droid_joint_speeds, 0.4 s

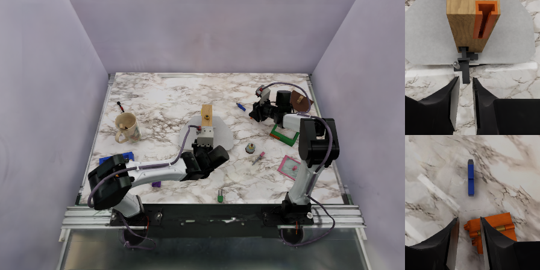R joints 0 113 64 12 -35 -25, 485 -213 46, 64 58 -50, 67 -74 1, 29. L joints -66 88 53 -18 -48 -48, 245 30 105, 85 -6 -53, -4 -100 5, 17. Camera -162 46 951, 50 -1 -87, -1 -100 1

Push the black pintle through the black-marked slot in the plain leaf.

[0.00, 0.00, 0.00, 0.00, 0.00, 0.00, 0.64, -0.04, -0.02, 0.00, -0.06, -0.01, -0.06, 0.79]
